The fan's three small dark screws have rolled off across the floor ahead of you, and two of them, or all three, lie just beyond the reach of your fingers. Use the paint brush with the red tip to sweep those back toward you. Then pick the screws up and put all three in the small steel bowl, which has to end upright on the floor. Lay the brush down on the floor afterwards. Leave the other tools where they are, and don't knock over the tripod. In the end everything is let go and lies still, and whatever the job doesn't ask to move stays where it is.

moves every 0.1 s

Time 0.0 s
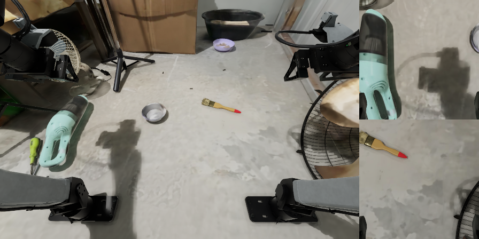C551 R586563338498588548600502501098 L410565341499589546600501500098

R499504502501498501500
R499507505502496501500
R497517511505490502500
R495520517509484504500
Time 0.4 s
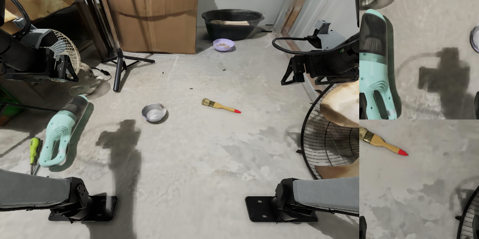C551 R586568339495589546600503504098 L410565341499589546600501500098

R492524522513479505492
R490523528516475505492
R488523532518472506492
R487521533520471506500
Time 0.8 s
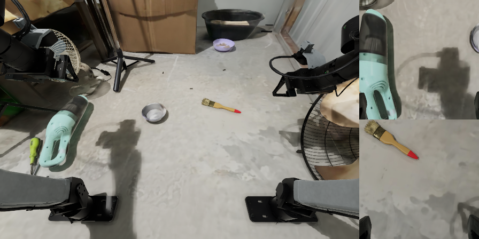C551 R585581344481585550597509523089 L410565341499589546600501500098

R487521534520471506494
R487524534519470506500
R487525534519470507494
R488526533519471507500
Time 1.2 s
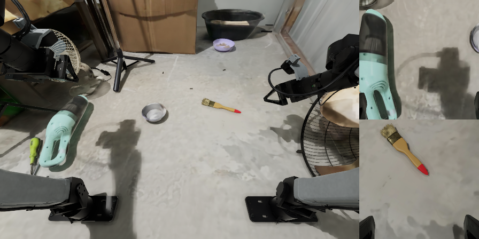C551 R583592352462577551588511547082 L410565341499589546600501500098

R487526531519471507494
R487525529520471507500
R487525528520471508493
R487526526519472508495
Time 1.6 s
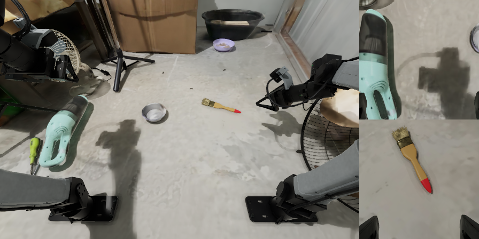C551 R581604360445568548572510568074 L410565341499589546600501500098

R487527525518472509494
R488525525519472509500
R487520526519475508495
R486515523518479507500
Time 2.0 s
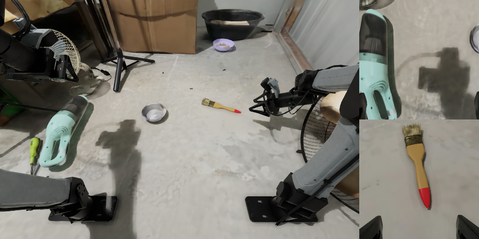C551 R579618367430560540554507584068 L410565341499589546600501500098

R485508516514484507500
R483504512511488506500
R482503510508492506500
R482503508506494505500
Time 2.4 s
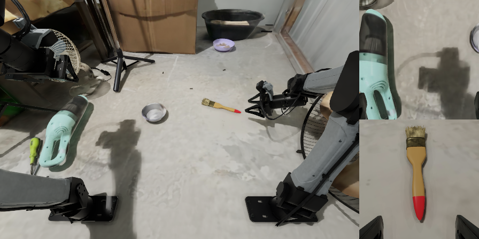C551 R577622371426556537545500589067 L410565341499589546600501500098

R484504507504496505500
R486505504502497506500
R488505502500497506500
R488506500498498507500
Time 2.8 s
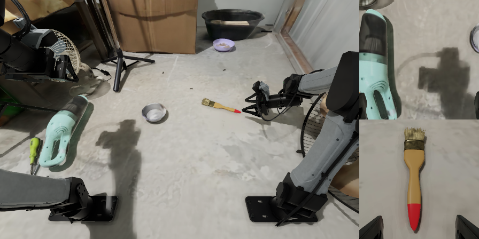C551 R574624373425555538542495591067 L410565341499589546600501500098

R487505499498499507500
R486504500498499507500
R486504499498499507500
R489502499498499506500
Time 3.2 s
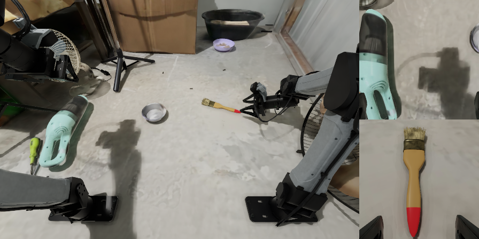C551 R573626374425554538542495591067 L410565341499589546600501500098

R491501497497499506500
R492501496497499507500
R492501495497499507500
R492501495497499507500
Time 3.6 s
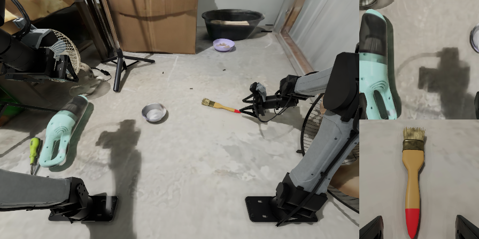C551 R572626374425554538542494591067 L410565341499589546600501500098

R492500495497499507500
R492500495496499507500
R492500495496499507500
R492500495496499506500
R492500495496499506500
R492500495496499506500
R492500495496499506500
R492500495496499507500
R493500496497499506500
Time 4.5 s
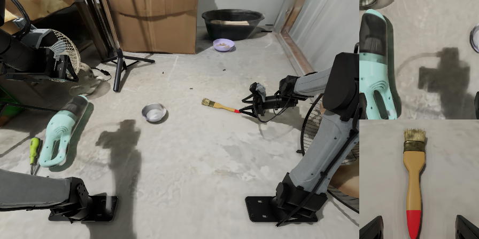C551 R572626374424553538542495591067 L410565341499589546600501500098

R494499497498499505500
R495498497498499504500
R496498497498500503500
R496499497498500503500
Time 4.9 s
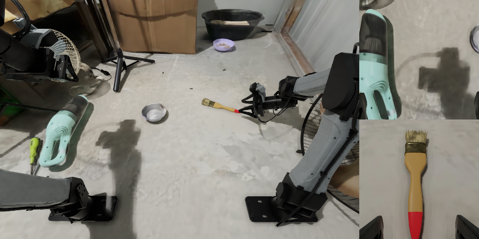C551 R571626374423552537542496591067 L410565341499589546600501500098

R496499497498500503500
R496499497
R496499497
R497499497
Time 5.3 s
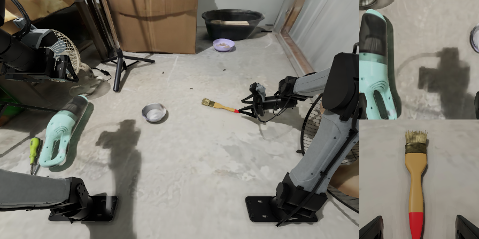C551 R571626374423551537542498591067 L410565341499589546600501500098

R497499498
R498499498
R498500498
R499500498
R495503500499499501495
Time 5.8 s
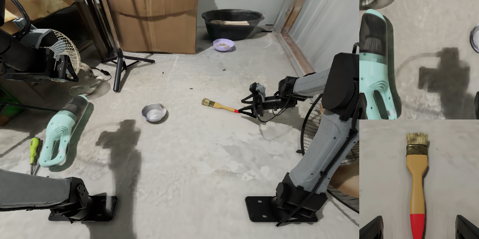C551 R571626374422551537542498591066 L410565341499589546600501500098

R492507502500499501495
R487513506500499500492
R485517508500500500492
R487517510501500500492
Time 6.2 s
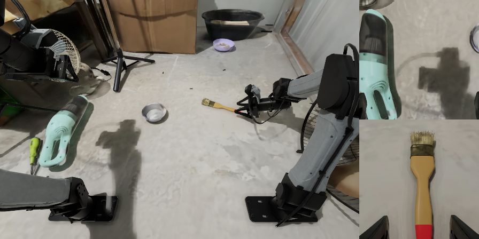C551 R567629374421551535540500592057 L410565341499589546600501500098

R493512509502501499492
R498510509502502499492
R500510507502502499492
R499511506502501499494
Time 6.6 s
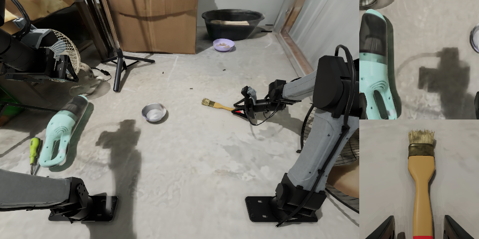C551 R564632376421550535541500591044 L410565341499589546600501500098

R499512505
R499511505
R499510505
R499510504
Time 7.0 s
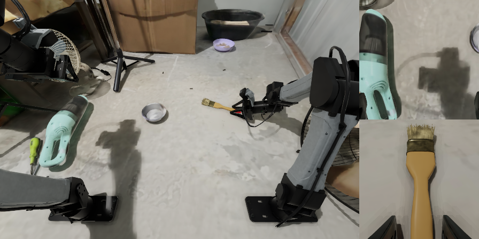C551 R563635376421549535541500591043 L410565341499589546600501500098

R500508503
R501507503
R502507502
R502507501500501498495
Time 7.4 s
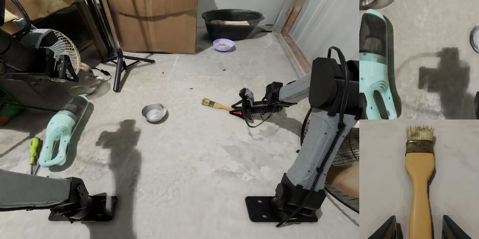C551 R563635377420548536541499591042 L410565341499589546600501500098

R502507501500501497495
R502507501500501497492
R502507501500501497492
R502507502500501497492
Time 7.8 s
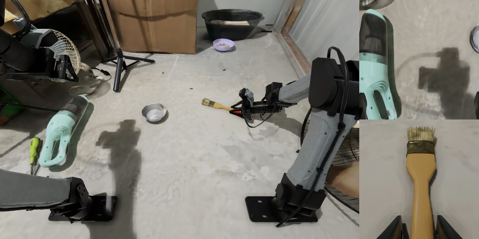C551 R562635377420548536541500591031 L410565341499589546600501500098

R503507502500501497492
R503507502500501496492
R504507502500501496492
R504507502500501496492
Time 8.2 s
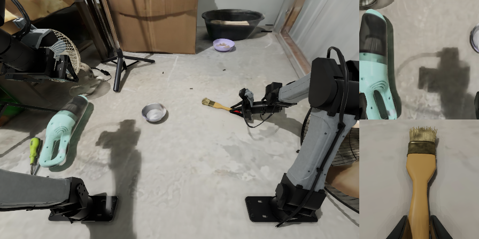C551 R562635377420548536540500591021 L410565341499589546600501500098

R504507502500501496492
R504507502500501496495
R504507502500501496495
R504507502500501496506
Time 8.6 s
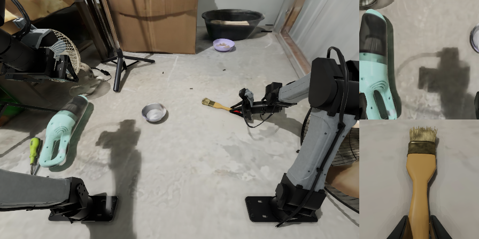C551 R562635377420548536540500591021 L410565341499589546600501500098

R504507502500501497500
R503506502500501497500
R503506502500501497500
R503506502500501497500
R503506502500501497500
R503506502
R503506501
R503503501500501498509
R502501501
R501493501501501500500
R500486501502501501500
R497477501503502504500
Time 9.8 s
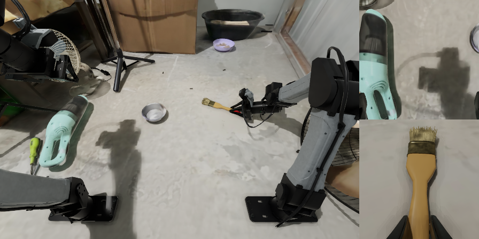C551 R562635377420548536541500591021 L410565341499589546600501500098

R495466501504503506500
R491455500506504509500
R487445502509505511500
R482439504512506513500
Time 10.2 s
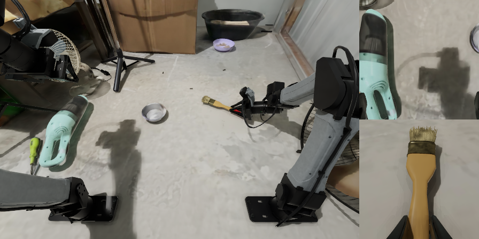C551 R560630375421545541547502588021 L410565341499589546600501500098

R479437506513506514500
R476437507513507515500
R475436508514508515500
R476438509515509514500
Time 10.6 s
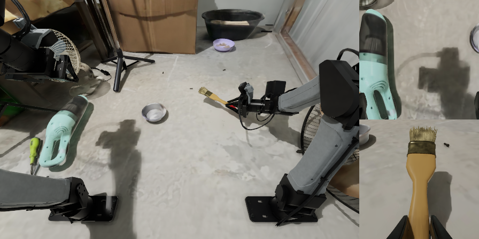C551 R553621374420535549554504584021 L410565341499589546600501500098

R478441511515510512500
R485447513515509509500
R490452511514508507500
R497458509512505505500
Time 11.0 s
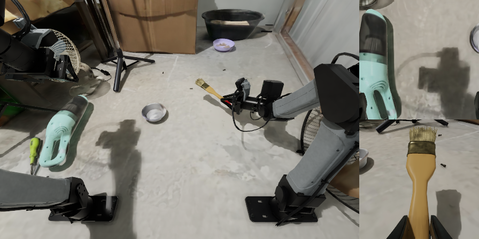C551 R547614376423526558561505579021 L410565341499589546600501500098

R500464507511503503500
R501468505510501502500
R500471503510500501500
R500472502510500501500
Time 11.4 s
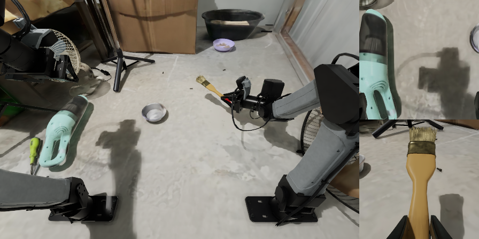C551 R548613377424525560563505578021 L410565341499589546600501500098

R500472502510500501500
R499473501509499501500
R499473501509499501500
R499474501509499501500
R499474501509499501500
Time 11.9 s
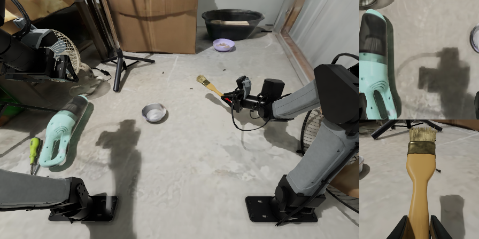C551 R548612377424524560563505577021 L410565341499589546600501500098

R499474500509499501500
R499474500509499500500
R499474500509499500500
R499474500509499500500
R499475500509498500500
R498475500509498501500
R498475500509498501500
R499475500509498501500
R499475500509498500500
R498475500508498500500
R498475500508498501500
R499476500508498501500
R499475500509498500500
R499475500509498500500
R498475500508498501500
R494474500508499501500 L504500507501502500500
R489473500509500501500 L508500513502505499500
R481471500509501501500 L515500525504509498495
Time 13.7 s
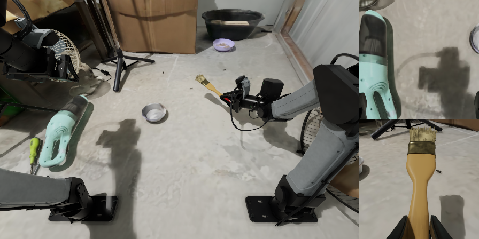C551 R547612377424524561563505577021 L410565341499589546600501499098

R475469500509502501500 L522499535507512497495
R476466502510503501500 L526497538508514496495
R477465504511505502500 L529494540510515496495
R478465505510506502500 L531492540511515496495
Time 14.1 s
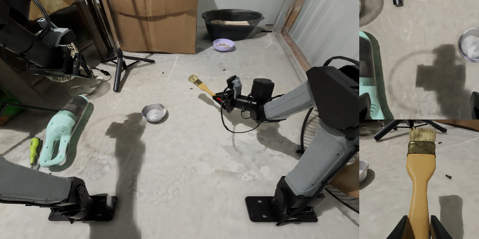C551 R537611376425525562564504576021 L417568352508587549599498487090

R476465505510507503500 L533490542512516496495
R483465504510505503500 L526489533511513496495
R485464505510505503500 L527489532511513496495
R486464505510506503500 L531489532511514496495
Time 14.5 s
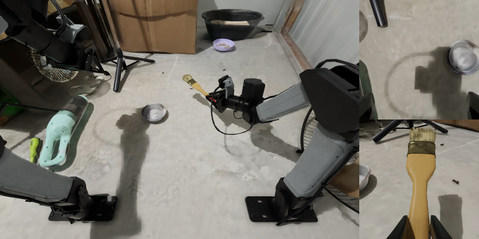C551 R530611376428526564567504574021 L425568361517583553597496475083

R482463505510506504500 L538490535511516496495
R484463504511504504500 L531490529510513496495
R489463505511504504500 L531490528510513496495
R494462507511504504500 L534489527511514495495
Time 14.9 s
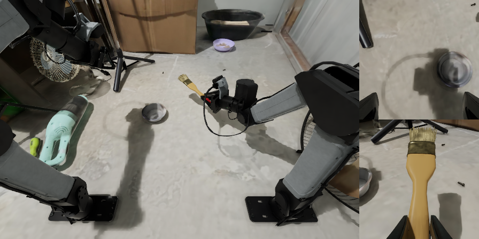C551 R525611376430526567570504572021 L434569369526580555593495463076

R494462506511503504500 L542490531511517495495
R494461505512502505500 L534491525509514495495
R496461505512501505500 L535490524510514495495
R498460506512501505500 L538489522511514495495
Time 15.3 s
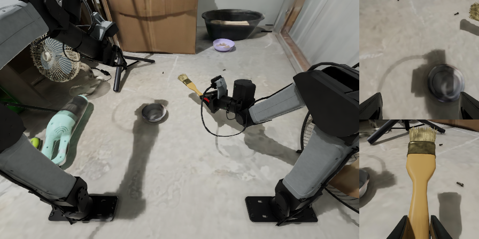C551 R524610376432527568571503570021 L443570376535576555587494451069

R498461505511500505500 L546489525512517495495
R498462504511500505500 L538490521510514495495
R497462504511499505500 L537491520510514495495
R497462504512499504500 L539491518510514494495
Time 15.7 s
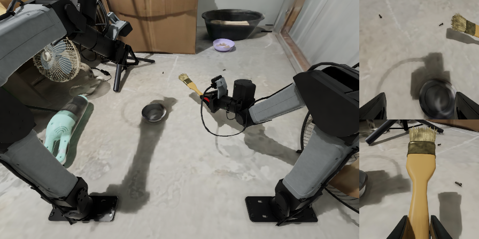C551 R524611376432527569572503569021 L454571381545571554580495440062

R497462504512499504500 L547490519512516494495
R497462504512499504500 L540490516510514495495
R497462504512499504500 L540491514510514494495
R497462504512499504500 L541490514511515494495
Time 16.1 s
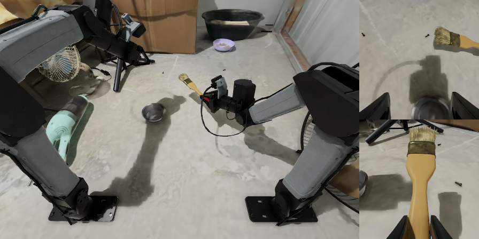C551 R524610376432526569572503569021 L465573385554567552572495431055

R497462504512499504500 L548490514511517493495
R498464504511499504500 L541490511510514494495
R498472503508499503500 L542492509509513494495
R498485502504499502500 L542492508510513494495
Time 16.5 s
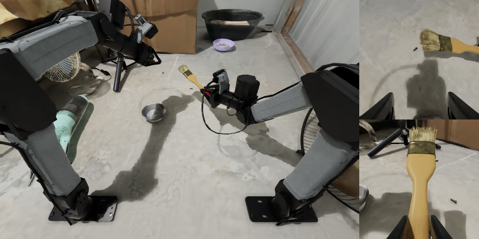C551 R524602377432518571572499569021 L477574388562562548563497422047

R498495500 L549493509510514494495
R499498500 L541494508508512495495
R499498500 L540494509507510495495
R499498500 L540494510507507495495
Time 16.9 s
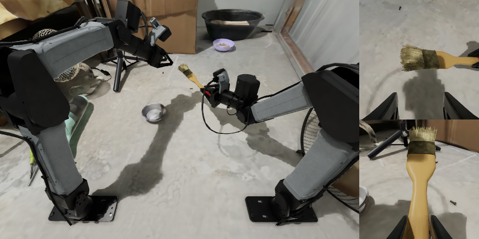C551 R524601378432518571572499569021 L489576390568558544555499416040

R499498500 L546494512507507495495
R499498500 L539495509505505496495
R499498500 L537502511504503497495
L534507513503500497495
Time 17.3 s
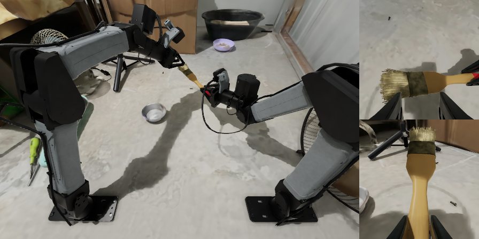C551 R523601378432517571572499570021 L501578391572556541549500413033

L530507514503499497495
L524518513503499498495
L517526512503499498495
L510520511503499498495
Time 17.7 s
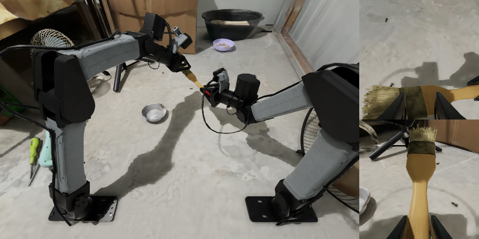C551 R523601377431517570571499570021 L507583393573555541549501413027

L504530512502499498495
L501535513502499498495
L500530511502499498495
L500533511502500498495
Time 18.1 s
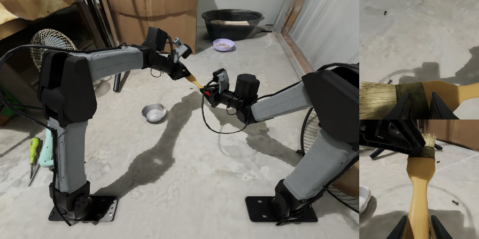C551 R523602377431518570571500570021 L508594395573554542550501413019

L499538511501500498495
R500498500 L499532510501500499495
R500497501 L500537506500500499495
R500498501 L503534503501500499495
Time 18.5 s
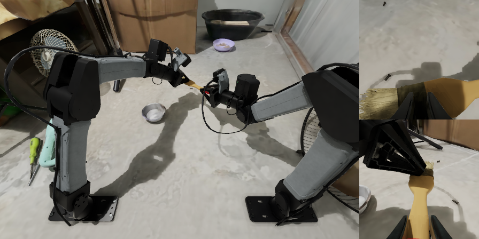C551 R523602377431518570571500570021 L507604396572555542550501413012

R500498501 L504530502501500498495
R500498501 L506527501501500498495
R500498500 L508523501501500498495
L508519500501500498495
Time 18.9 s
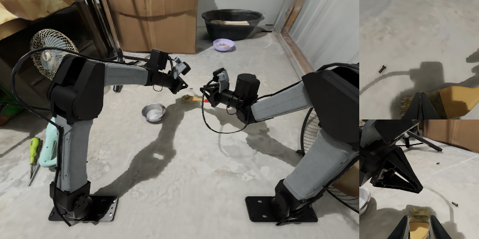C551 R523601378431517570571499570020 L507612395572555542550500414001

L508514501
R500503500 L509512499
R500504500 L508511499
R500504500 L508511499
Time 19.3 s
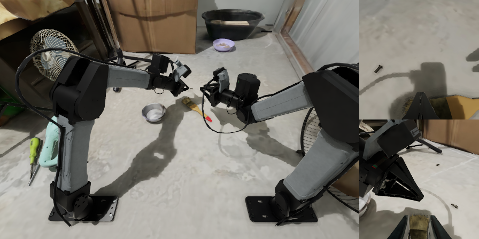C551 R523600378431516570571499570020 L508614395573554543550501413000

R501504500 L507513499501500499508
R501504500 L507514498
R501504500 L506513498
R500504500 L506509499
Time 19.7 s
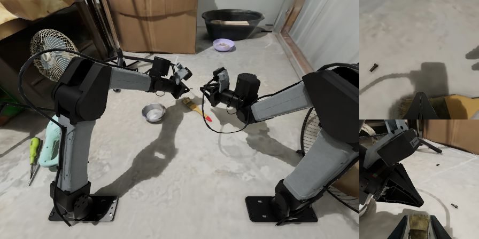C551 R523600378431516570571499570020 L509617394573553543550501413000

R500504499 L505506501
R500504499 L504505501
R501504500 L503505501
R501504500 L503506501
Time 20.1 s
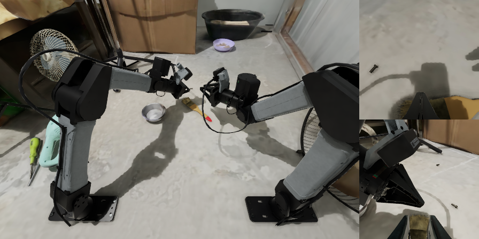C551 R523600378431516570571499570020 L509617394573553543550502413000

R501504500 L503506501
R500504499 L503506501
R500504499 L503506501
R500504500 L503506501
R501504500 L503506501
R501503500 L503506500
R500504500 L503503500
